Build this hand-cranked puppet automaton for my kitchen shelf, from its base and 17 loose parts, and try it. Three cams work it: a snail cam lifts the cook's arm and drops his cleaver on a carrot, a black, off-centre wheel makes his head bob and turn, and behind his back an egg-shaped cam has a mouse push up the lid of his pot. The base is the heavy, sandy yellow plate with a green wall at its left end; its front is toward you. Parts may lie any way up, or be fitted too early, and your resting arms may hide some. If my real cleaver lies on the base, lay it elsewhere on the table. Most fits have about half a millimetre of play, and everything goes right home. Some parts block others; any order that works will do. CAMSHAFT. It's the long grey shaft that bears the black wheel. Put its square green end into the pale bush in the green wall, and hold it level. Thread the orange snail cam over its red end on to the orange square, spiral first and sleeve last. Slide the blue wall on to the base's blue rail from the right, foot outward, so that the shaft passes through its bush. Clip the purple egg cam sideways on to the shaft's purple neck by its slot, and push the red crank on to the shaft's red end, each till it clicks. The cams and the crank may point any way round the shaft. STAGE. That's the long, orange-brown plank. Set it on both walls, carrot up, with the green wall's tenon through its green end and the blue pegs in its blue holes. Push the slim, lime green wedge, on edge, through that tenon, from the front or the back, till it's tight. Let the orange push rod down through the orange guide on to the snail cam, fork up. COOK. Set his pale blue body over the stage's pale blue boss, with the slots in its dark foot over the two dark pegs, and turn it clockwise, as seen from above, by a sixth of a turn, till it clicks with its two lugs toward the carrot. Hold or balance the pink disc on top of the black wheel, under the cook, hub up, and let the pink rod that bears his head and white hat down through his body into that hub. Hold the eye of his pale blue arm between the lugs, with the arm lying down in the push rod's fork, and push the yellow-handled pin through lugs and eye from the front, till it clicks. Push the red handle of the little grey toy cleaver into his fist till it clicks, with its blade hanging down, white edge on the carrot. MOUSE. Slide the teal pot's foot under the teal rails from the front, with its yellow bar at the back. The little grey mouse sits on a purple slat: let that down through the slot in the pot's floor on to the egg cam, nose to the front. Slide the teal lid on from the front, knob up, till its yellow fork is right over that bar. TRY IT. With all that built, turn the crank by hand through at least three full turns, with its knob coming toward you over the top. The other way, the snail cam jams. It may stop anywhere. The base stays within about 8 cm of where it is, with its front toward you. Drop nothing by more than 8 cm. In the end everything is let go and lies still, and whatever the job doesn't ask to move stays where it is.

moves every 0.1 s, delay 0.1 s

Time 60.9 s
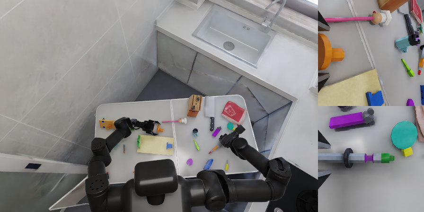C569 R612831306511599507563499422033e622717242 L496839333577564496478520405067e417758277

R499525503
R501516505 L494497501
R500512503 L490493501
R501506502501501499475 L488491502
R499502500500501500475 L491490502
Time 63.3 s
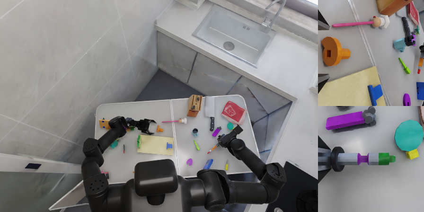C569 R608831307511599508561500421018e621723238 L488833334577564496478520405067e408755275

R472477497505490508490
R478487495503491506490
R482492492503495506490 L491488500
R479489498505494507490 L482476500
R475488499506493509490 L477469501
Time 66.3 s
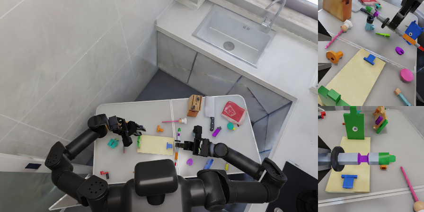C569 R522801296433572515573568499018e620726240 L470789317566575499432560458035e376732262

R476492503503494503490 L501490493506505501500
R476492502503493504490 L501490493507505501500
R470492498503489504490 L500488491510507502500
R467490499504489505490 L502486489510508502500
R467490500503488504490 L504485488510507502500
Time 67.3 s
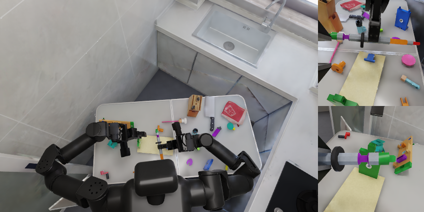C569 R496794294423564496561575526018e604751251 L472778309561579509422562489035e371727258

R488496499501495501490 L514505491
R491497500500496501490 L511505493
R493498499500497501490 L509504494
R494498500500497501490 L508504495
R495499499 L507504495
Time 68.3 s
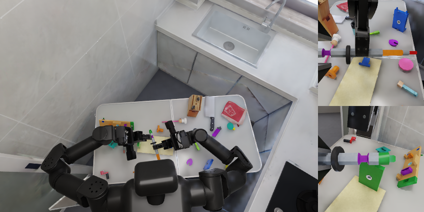C569 R489792293423563490557575533018e598754258 L479781305562578508423562489035e374732259

L501501499
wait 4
L506509499
L510515499500499499500
L511516497
L506509498
L506507499
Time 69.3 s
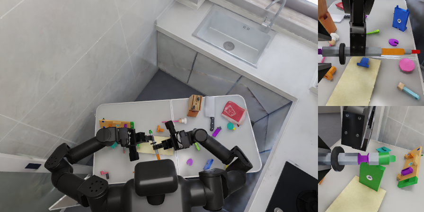C569 R489792293423563489557575533018e599754258 L483786304562578508423563488035e376735260

L506507501
L506507500
L505506500
L504505500
L504505500
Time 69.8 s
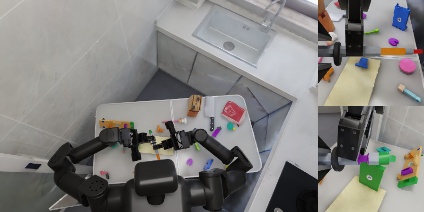C569 R489792293423563489557575533018e599754258 L485789304562578508423563489035e378737261

L504505501
L504505501
L503503500500499500473
L501501500500499500473
L501499499500500499482
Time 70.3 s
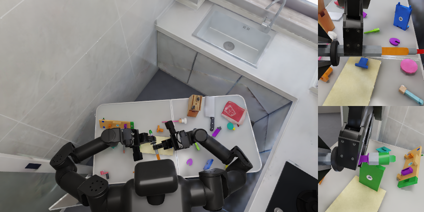C569 R489792293423563489557575533018e599754258 L487791305562578509423563488018e379738262

L500500499500500500491
L500500500500500500491
L500500500500500500491
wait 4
R500500501500500500514
R500500501500500500514
R500500500500500500511
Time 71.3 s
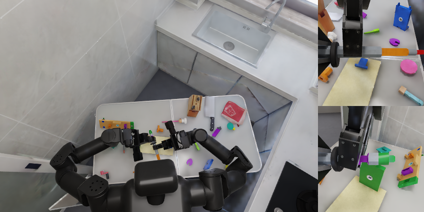C569 R489792293423563489557575534027e599754258 L487791304562578509423563488018e379739261

hold
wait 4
R501500500
R505496501
R509493501
R519486503 L500495500497495501490
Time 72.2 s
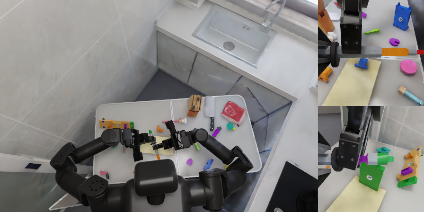C569 R491790294423563489557575533030e601752257 L487791304562578509423563488018e379739261

R526480503 L499490500494490503490
R524482504 L501489498494491502490
R527487501501500501500 L501495499495492502490
R533490498502501503500 L500501500495490503490
R538493499503502502500 L501503498494490503490
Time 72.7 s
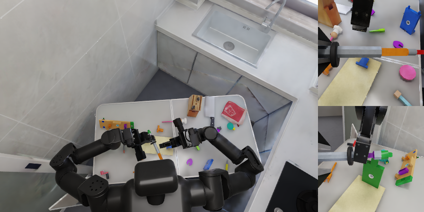C569 R504782295421560490554577534030e609742254 L486789305556582512424556468018e379739261

R524497498 L502501497496494501490
R524500497502502501500 L502505498496494501490
R530500494503502504500 L501509499495491502490
R539502494503503504500 L501511498494490503490
R525503494 L502507497495494502490
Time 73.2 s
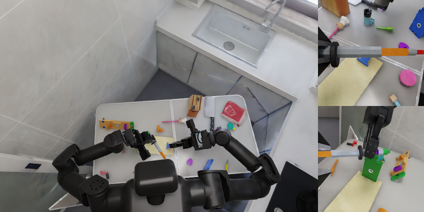C569 R519780294416555497550579536030e618730243 L486792305551585513428550452018e381743260

R525505493500501499500 L502510497496494501490
R531502493502500501500 L501515499495491502490
R538503493 L501518497493490503490
R525503496 L501511497495494502490
R524503497 L500513498496494502490
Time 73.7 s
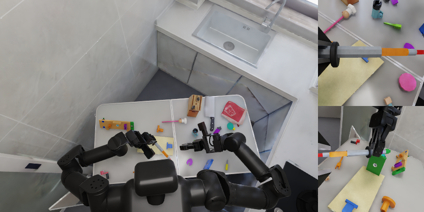C569 R532781292416554498550578537030e620725231 L486798305546588512434543439018e384747260

R531502494501500499500 L500518499495491502490
R537503495 L501521497493489503490e512517494
R524502498 L501514498495493502490e509513495
R524502497499500498500 L501513498496494501490
R531502494498499497500 L499517500495491502490
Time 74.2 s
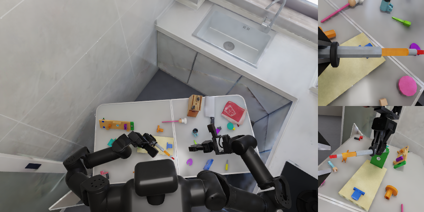C569 R546782289417555497550578538030e619726224 L486806305541591511442535427018e388753259

R537503495498499496500 L500522499494489503490
R524503497498500497500 L501515498495493502490
R524503496497499496500 L501514498495494502490
R531503494495497495500 L499517499494491503490
R535503495495498494500e507479506 L499519498494490503490
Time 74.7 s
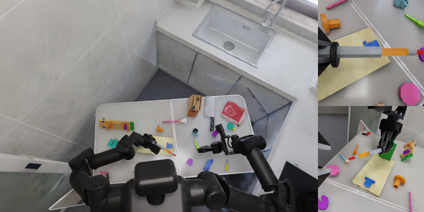C569 R561783287421560492554576535030e620722222 L485814305535593508453525415018e393757258

R523502496496499495500e505482505 L500513498496494502490
R510502497498499497500 L500514498495492502490
R502501499 L499517499494489503490
L499516498494490503490
L498513499494490503490
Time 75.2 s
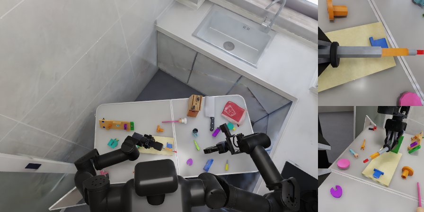C569 R567784286423563489557575533030e622717224 L484822304530595505467515407018e398761258

L498511499494491503490
L499509500495492502490
Re502493501 L499507501496493501490
Re502492501 L499504500497496501490
L498503499497495502490
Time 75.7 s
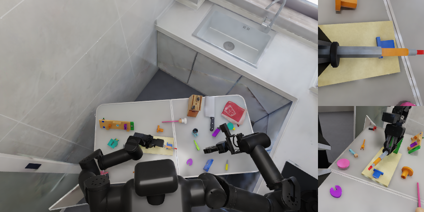C569 R567784286424564489557575533030e622716224 L483827304526597500479506402018e403764258

L497504500496492502490
L497505500495490502490
L497504500495492502490
L500502500497497501490
hold
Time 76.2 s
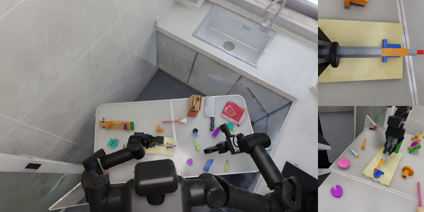C569 R567784286424563489557575533030e622715224 L482829304523597497491499400018e406765259

hold
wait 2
L498499501
L495500503501500500490
L495500503
L495500501
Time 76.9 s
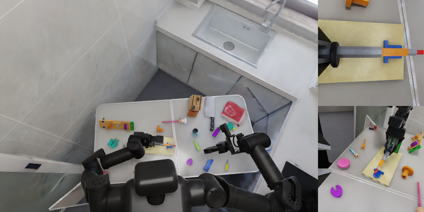C569 R567784286424564489557575533030e622715224 L481828305523597497491499400018e405765259

L495500500
L493500501
L494500501
L494500500
L495500500
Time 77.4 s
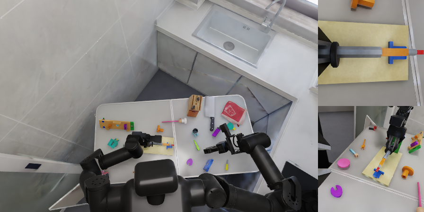C569 R567784286424564489557575533030e622715224 L478828305523597497491499400018e403764258

L495500500
L495500501
L494500500
L496500500
L496501500
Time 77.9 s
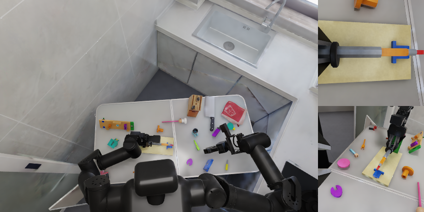C569 R567784286424564489557575533030e622715224 L476828305523597497490499400018e402763257

L497501501
L497501501
L497501500
L497501500
L497501501
L497501501
L497501501
L497501501
R499496505507502498500 L497501501
R497492509514504496500 L497501501
R487497515518504496500 L497501501
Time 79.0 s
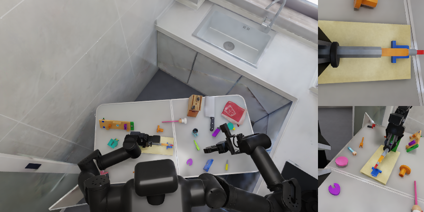C569 R567783288425566497560570538030e621717221 L476828305523597497490499400018e401763257

R478504520519503496500 L497501500
R472510519516501497509 L497501500
R471514518513499497509 L497501501
R472515517511498497507 L497501501
R472516516510497497500 L497501501
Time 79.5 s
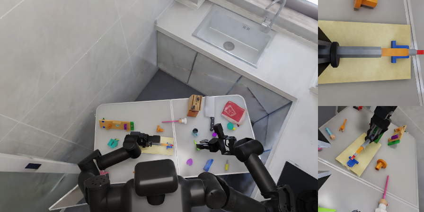C569 R555788298430569518566552554038e619723217 L476828305523597497490499400018e401763257

R472518515510497498500 L497501501
R471519515510497498500 L497501501
R480512508505498499500 L497501500
R481513508505496499500 L497501500
R478518514508496498500 L497501501
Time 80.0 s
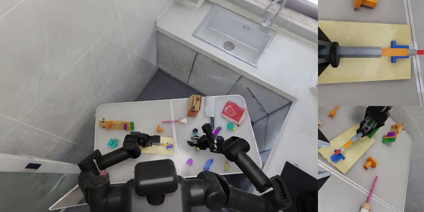C569 R544795306432568526565540564038e619726224 L476828305523597497490499400018e401763257

R474522514509495497500 L497501501
R483514508506496498500 L497501501
R483513509506496499500 L497501501
R479518515509496498500 L497501500
R473522516510495498500 L497501500
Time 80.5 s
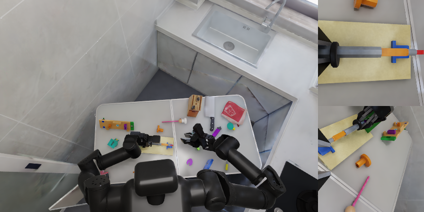C569 R534805312433568531562527574038e618732232 L476828305523597497490499400018e401763257

R481513510506497500500 L497501501
R481513510506496500500 L497501501
R479519514510493499500 L497501501
R475520512509493500500 L497501501
R476521512510493499500 L497501501
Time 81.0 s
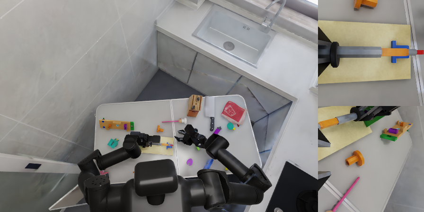C569 R524814318432564535555514582038e610745236 L476828305523597497490499400018e401763257

R475522514512492498500 L497501500
R478519510509493499500 L497501500
R480518509509492499500 L497501501
R482517509510491499500 L497501501
R484516506508492499500 L497501501
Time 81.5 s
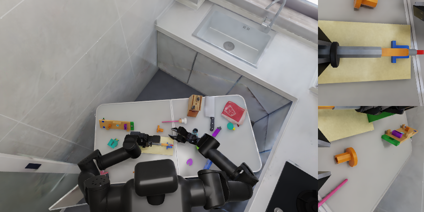C569 R515823324428559538543495590038e602755240 L476828305523597497490499400018e401763257

R487513506507493499500 L497501501
R489510505507493500500 L497501500
R490509504506493500500 L497501500
R492508503505494499500 L497501501
R494505502504496499500 L497501501
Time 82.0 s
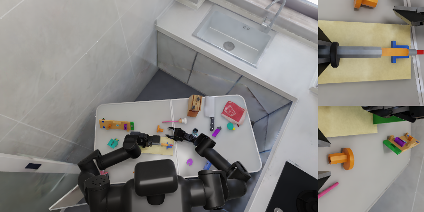C569 R510828327425555536533484593038e597759243 L476828305523597497490499400018e401763257

R494504501504496500500 L497501501
R493504501505494500500 L497501501
R493505501506493499500 L497501500
R493504502507494499500 L497501500
R494503501504496499500 L497501501
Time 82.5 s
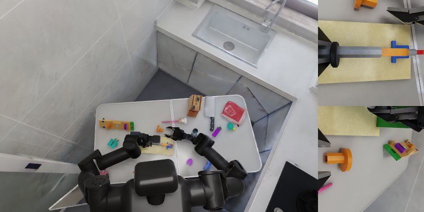C569 R508830328422552535524474593038e594761246 L476828305523597497490499400018e401763257

R496502500 L497501501
R498500500 L497501501
R498501499 L497501501
R497500499 L497501500
R497500499 L497501500
R498500499 L497501501
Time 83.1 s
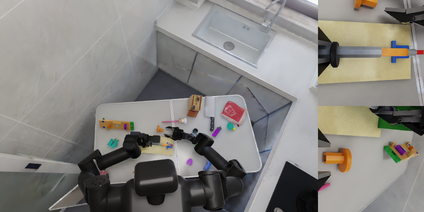C569 R508831328422552534523473594038e593762247 L476828305523597497490499400018e401763257

L497501501
L497501501
L497501501
R493505503 L497501500
R487510506 L497501500
R486511506499500501500 L497501501
R492506504 L497501501
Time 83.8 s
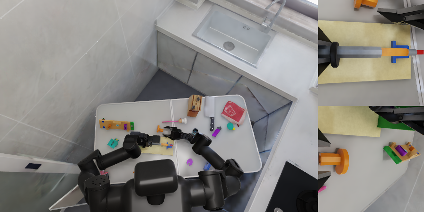C569 R503834329422552534523474594038e590764248 L476828305523597497490499400018e401763257

R494505503 L497501501
R494505503 L497501501
R493505503 L497501500
R495504504 L497501500
R495503503500501501500 L497501501
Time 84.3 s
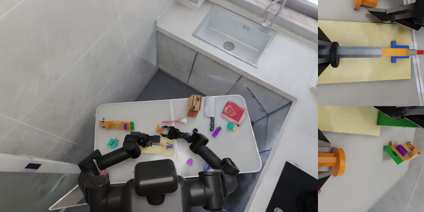C569 R500836331422552534523474594038e586766250 L476828305523597497490499400018e401763257

R495503502 L497501501
R495504502 L497501501
R496503503 L497501500
R498502502501500500472 L497501500
R500500501501500500472 L497501501
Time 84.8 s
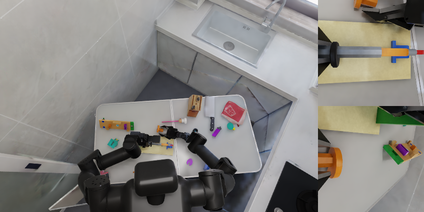C569 R498837331421552534523474594031e584767251 L476828305523597497490499400018e401763257

R501500501500501500481 L497501501
R501500501500501500490 L497501501
R501500501500500500490 L497501501
R501500500500500500490 L497501500
L497501500
L497501501
L497501501
L497501501
L497501501
L497501500
L497501500
L497501501
R503477499 L497501501
R505453497 L497501501
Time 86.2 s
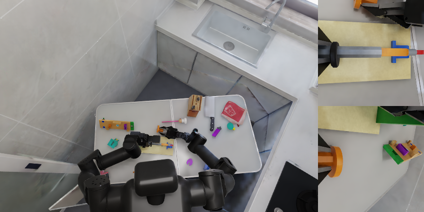C569 R499835331422552534524474594023e587765250 L476828305523597497490499400018e401763257

R512442490 L497501501
R518446482 L497501500
R524465477498498498490 L497501500
R525478477495497497490 L497501501
R527486477494498497490 L497501501
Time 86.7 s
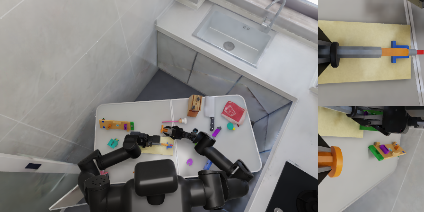C569 R508813324422554531522477595023e602755243 L476828305523597497490499400018e401763257

R518490486497499498490 L497501501
R519498483495498497490 L497501500
R523502478493496497490 L497501500
R529504476492496495490 L497501501
R519502483495498497490 L497501501
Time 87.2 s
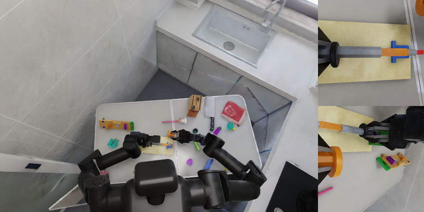C569 R520811314424561522516486598023e611744240 L476828305523597497490499400018e401763257

R518507483494498497490 L497501501
R521513479492497496490 L497501500
R523514479492496496490 L497501500
R518511484494497497490 L497501501
R508513489496499498490 L497501501
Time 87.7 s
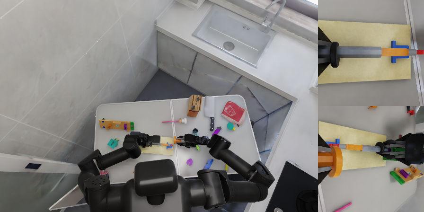C569 R529816305427567511511496599023e615738239 L476828305523597497490499400018e401763257

R501515492 L497501501
R498515492498499499490 L497501501
R498512493 L497501500
R498509495 L497501500
R498508496499499500490 L497501501
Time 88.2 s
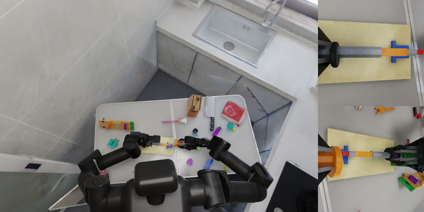C569 R530822302428569509510498599023e614739238 L476828305523597497490499400018e401763257

R498508496 L497501501
R498507497 L497501501
R498507496499500499490 L497501500
R498506497 L497501500
R498503498 L497501501
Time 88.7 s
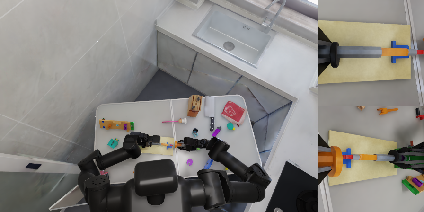C569 R529825301429570507510500600023e613741238 L476828305523597497490499400018e401763257

L497501501
L497501501
L497501500
L497501500
L497501501
L497501501
L497501501
R500500499500500501490 L497501500
R499500498501501502490 L497501500
R495501498 L497501501
R492500499 L497501501
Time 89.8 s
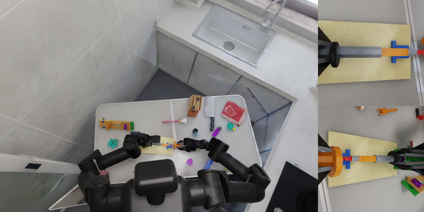C569 R528825300428568508510499599023e613742237 L476828305523597497490499400018e401763257

R494500501 L497501501
R495499501 L497501500
R496499501 L497501500
R495499500 L497501501
R494499501 L497501501
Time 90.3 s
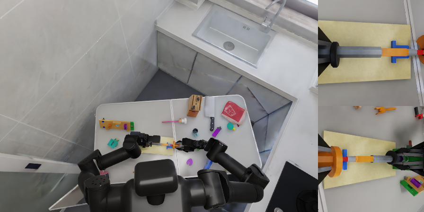C569 R526825300428568508511499599023e612744237 L476828305523597497490499400018e401763257

R492499501 L497501501
R490499501 L497501500
R493498500 L497501500
R493498500 L497501501
R491499501 L497501501
